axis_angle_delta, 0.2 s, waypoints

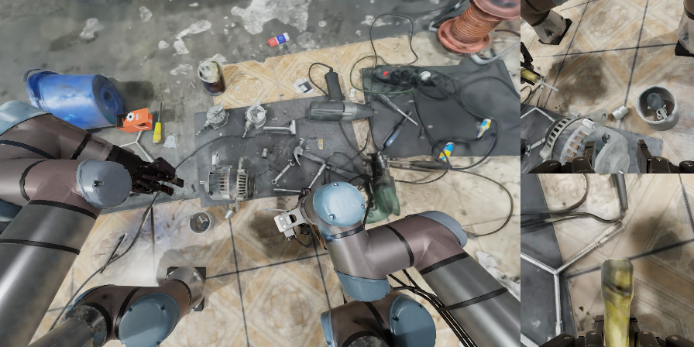R 270 -82 121, -3 4 -100, -99 11 3, 25. L 338 296 222, -25 -57 -79, -40 80 -45, 44. Camera 258 40 739, 23 1 -97, 0 -100 -1

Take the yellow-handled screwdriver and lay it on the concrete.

right position: 3.6 6.6 7.6; rotation: 0.37 0.30 -0.88 17.6; gripper: 0.0
left position: 6.1 1.2 7.4; rotation: -0.25 -0.89 -0.37 23.6; gripper: 4.4
